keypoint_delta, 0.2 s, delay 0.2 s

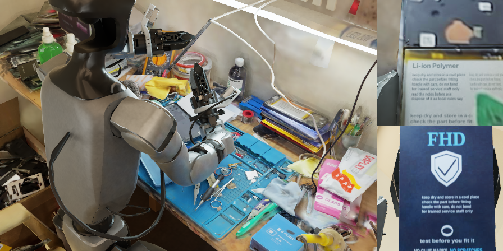R 17 557 911, -28 -75 60, -12 64 76, 80. L 0 498 952, 99 -1 17, 13 -62 -77, 70. Camera 752, 0 63 78, 100 0 0

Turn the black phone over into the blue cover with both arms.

R492493504499500495498498497 L499499501495526531505474468
